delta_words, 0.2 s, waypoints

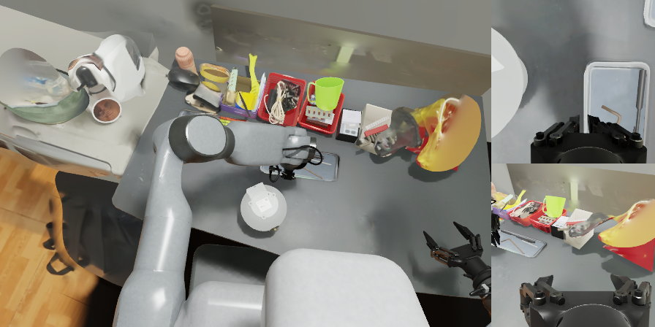R 531 1114 190, -24 57 79, 96 1 29, 89. L 140 1290 395, 0 100 2, 12 -2 99, 15. Camera 1311, 1 95 32, 100 -1 0

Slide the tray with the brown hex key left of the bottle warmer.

L down 5 close 1
